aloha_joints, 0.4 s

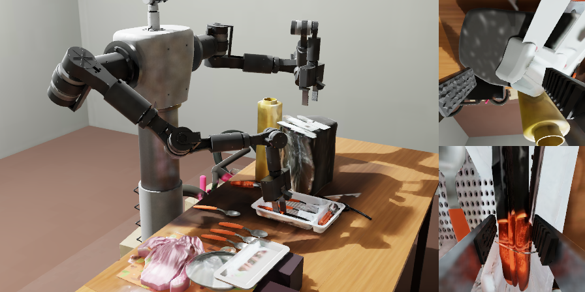R joints -40 107 36 -45 22 84 51, 532 36 31, 18 0 -98, -2 -100 0, 39. L joints 6 54 129 103 82 137 -67, 459 398 352, -1 -2 -100, -1 -100 2, 80. Camera 1299 -1473 894, -53 78 -34, 83 56 0
[0.105, 0.934, 2.245, 1.793, 1.436, 2.389, -1.170, 1.00, -0.700, 1.870, 0.634, -0.793, 0.392, 1.463, 0.887, 0.49]

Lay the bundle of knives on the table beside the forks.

[0.110, 0.931, 2.244, 1.798, 1.436, 2.387, -1.171, 1.00, -0.691, 1.840, 0.590, -1.024, 0.444, 1.628, 0.922, 0.00]
